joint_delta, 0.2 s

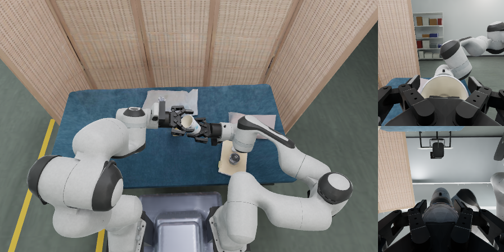R joints -102 84 75 -154 19 137 15, 383 -71 271, 0 99 17, -100 0 0, 51. L joints 2 -13 -18 -149 -98 104 94, 382 -87 348, 0 -99 -15, -100 1 -4, 85. Camera -171 -34 1225, 51 -3 -86, -5 -100 1

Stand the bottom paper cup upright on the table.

R500500500500500500500499 L505499499499501498498499
